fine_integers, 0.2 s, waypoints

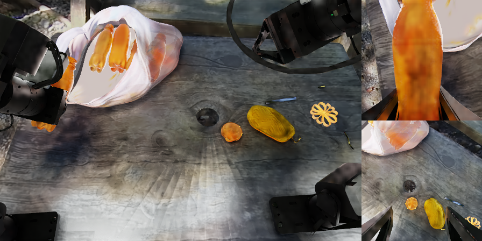R 228 -186 267, 48 28 -83, 50 -87 0, 65. L 233 231 105, 48 2 -88, -26 -95 -17, 44. Camera -83 -1 550, 51 -7 -86, -7 -100 3
22817,-18588,26659,-27654,-7407,-8451,6544,23310,23051,10498,-29163,4502,-7387,4367

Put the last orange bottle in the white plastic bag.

22829,-18568,26678,-27643,-7393,-8441,6636,28139,20332,11856,-27620,9450,-7798,2946
